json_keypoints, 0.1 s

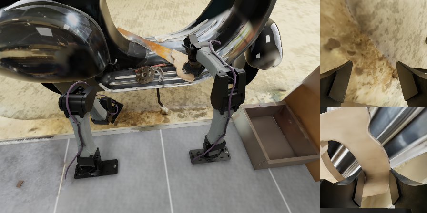R 424 -270 379, 42 -35 -84, -75 -66 -10, 45. L 383 209 138, 72 -1 -69, 56 -59 59, 87. Camera -199 -3 1023, 55 -7 -83, -12 -99 0
{"right": {"points": [373.9, -228.1, 479.8, 448.5, -248.8, 382.6, 399.9, -291.4, 376.0]}, "left": {"points": [296.3, 209.9, 221.4, 412.7, 177.5, 170.0, 353.3, 240.3, 107.0]}}

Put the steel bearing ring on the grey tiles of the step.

{"right": {"points": [373.0, -230.3, 505.3, 439.9, -262.7, 410.6, 425.0, -275.4, 406.5]}, "left": {"points": [296.2, 209.7, 221.6, 412.6, 177.2, 170.1, 353.1, 240.1, 107.2]}}
